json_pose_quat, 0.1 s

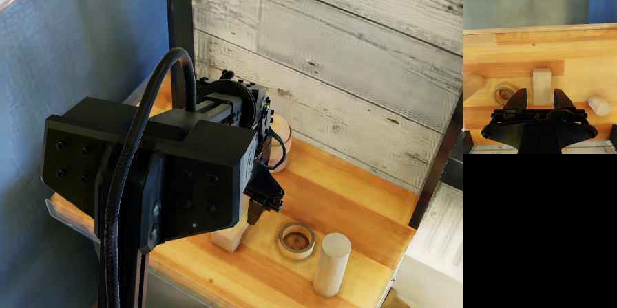R 325 108 62, -1 1 -100, 1 100 1, 41. Camera -15 -104 681, 50 33 -80, 55 -84 0
{"arm": {"position": [0.325, 0.108, 0.062], "rotation": [0.005, -0.007, -1.000, -0.003], "gripper": 0.041}}

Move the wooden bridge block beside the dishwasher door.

{"arm": {"position": [0.325, 0.110, 0.057], "rotation": [0.008, -0.004, -1.000, 0.003], "gripper": 0.042}}
